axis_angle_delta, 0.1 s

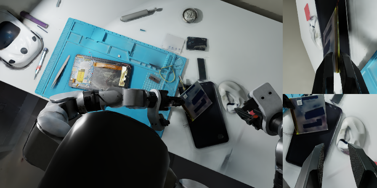R 249 -237 143, 28 41 -87, 81 -58 -1, 31. L 212 -95 37, 32 -81 -49, -16 47 -87, 7. Camera 94 -8 709, 15 6 -99, 38 -92 0

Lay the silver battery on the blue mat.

right position: 0.0 0.0 0.0; rotation: 0.36 0.91 -0.20 0.2; gripper: 3.2
left position: 0.0 0.3 1.8; rotation: -0.97 -0.05 -0.23 2.7; gripper: 0.0
